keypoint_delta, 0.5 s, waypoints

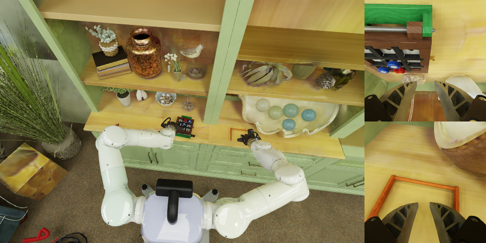R 438 1175 642, -6 67 74, 100 -1 8, 15. L -39 1138 714, 18 65 74, -98 2 22, 24. Camera 1222, 1 84 54, 100 -1 0

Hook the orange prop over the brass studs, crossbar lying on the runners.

R536506499540492512531494499 L500500500496500501504500499
